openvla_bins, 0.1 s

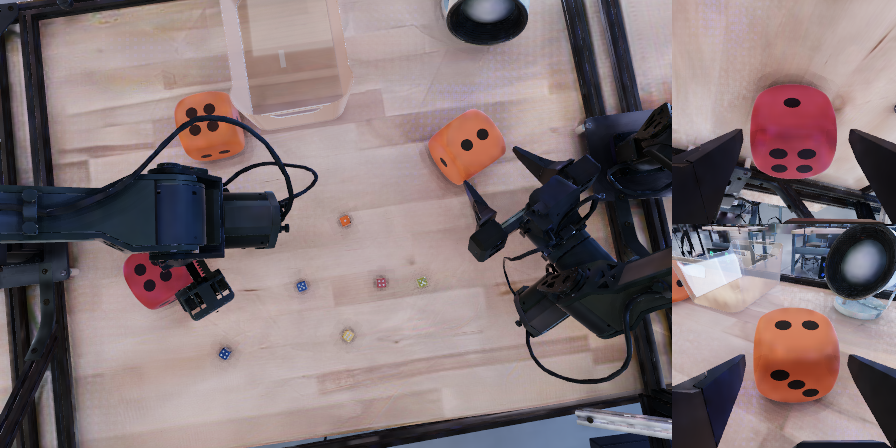R 219 -72 631, -53 -74 42, 82 -57 3, 80. L -212 44 609, -29 26 92, 53 84 -7, 80. Camera 703, -1 -9 -100

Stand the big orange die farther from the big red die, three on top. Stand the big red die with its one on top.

126 127 130 128 128 128 255 127 129 130 128 128 129 255
